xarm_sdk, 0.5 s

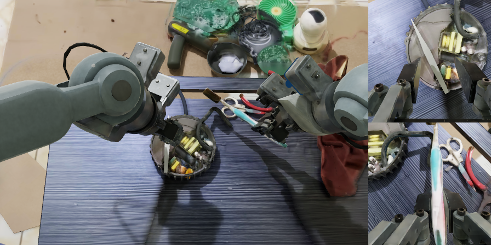R 572 -101 52, 29 41 -87, 81 -59 0, 14. L 536 63 67, 24 -23 -94, -42 -90 12, 40. Camera 112 18 929, 47 2 -88, 4 -100 0
right.set_servo_cartesian([571.9, -101.1, 52.2, -179.8, -30.0, 53.9])
right.set_gripper_position(115)
left.set_servo_cartesian([535.8, 63.0, 67.1, 173.0, -18.4, -22.8])
left.set_gripper_position(333)

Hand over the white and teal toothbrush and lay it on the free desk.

right.set_servo_cartesian([540.6, -65.7, 66.5, -179.9, -29.1, 61.6])
right.set_gripper_position(0)
left.set_servo_cartesian([521.5, 72.4, 79.8, 171.0, -25.6, -41.7])
left.set_gripper_position(336)
